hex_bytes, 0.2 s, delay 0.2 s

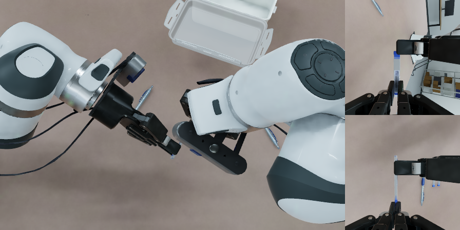R 53 626 285, -33 91 24, -81 -40 42, 3. L 7 636 233, 80 41 -44, 33 -91 -24, 10. Camera 799, 1 90 43, 100 -1 0

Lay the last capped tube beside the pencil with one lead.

82E7FF7FA8038107D9FFF800800800800800800E71
